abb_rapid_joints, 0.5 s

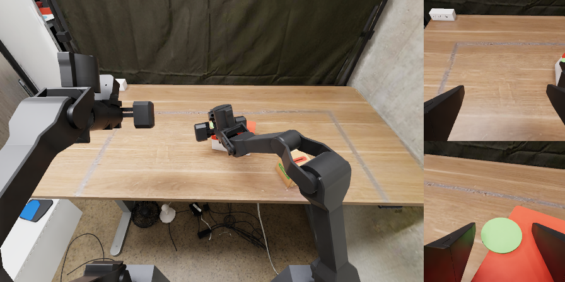R joints 30 122 77 19 15 7, 529 9 92, 88 22 -42, 24 -97 1, 59. L joints 0 70 75 -44 -1 -1, 355 251 279, 78 1 -63, 1 -100 0, 86. Camera -57 16 618, 68 1 -73, 1 -100 -1
T_ROB_R: MoveAbsJ [30.1,122.1,77.2,19.1,14.8,6.8], vmax, fine, tool0;
T_ROB_R: g_MoveTo 59.4;
T_ROB_L: MoveAbsJ [-0.2,69.8,74.6,-43.6,-0.7,-0.5], vmax, fine, tool0;
T_ROB_L: g_MoveTo 86.0;

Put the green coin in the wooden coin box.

T_ROB_R: MoveAbsJ [30.1,122.2,76.9,19.7,15.1,6.7], vmax, fine, tool0;
T_ROB_R: g_MoveTo 40.9;
